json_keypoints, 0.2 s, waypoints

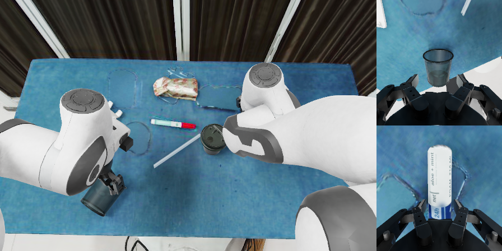R 593 -170 24, 12 -13 -99, -71 -70 0, 61. L 325 247 123, -25 14 -96, -47 -89 -1, 85. Camera 210 2 845, 38 4 -92, 11 -99 0
{"right": {"points": [579.2, -155.1, 142.3, 622.2, -141.8, 23.9, 564.2, -198.6, 24.2]}, "left": {"points": [355.3, 229.8, 237.7, 301.0, 200.1, 122.3, 349.8, 293.0, 123.1]}}

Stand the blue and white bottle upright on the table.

{"right": {"points": [579.7, -155.6, 142.3, 608.1, -156.7, 24.0, 579.4, -184.8, 24.2]}, "left": {"points": [355.3, 229.8, 237.7, 301.0, 200.0, 122.3, 349.8, 292.9, 123.0]}}
